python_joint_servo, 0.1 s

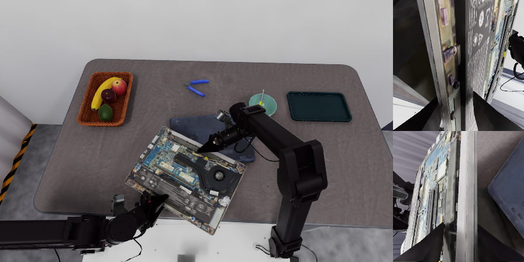R joints 19 112 80 -59 -65 -24, 290 -44 139, -29 86 -42, 48 -25 -84, 30. L joints -85 39 20 -14 -33 -118, 116 69 137, 59 -65 -47, 45 -22 87, 29. Camera -32 -40 849, 49 2 -87, 3 -100 -1
right.servo_j([0.323, 1.950, 1.400, -1.033, -1.132, -0.411])
right.gripper.move(0.030)
left.servo_j([-1.477, 0.676, 0.340, -0.242, -0.569, -2.068])
left.gripper.move(0.029)

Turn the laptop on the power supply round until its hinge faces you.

right.servo_j([0.288, 1.772, 1.153, -0.715, -1.094, -0.087])
right.gripper.move(0.000)
left.servo_j([-1.117, 0.564, 0.312, -0.249, -0.160, -1.737])
left.gripper.move(0.000)
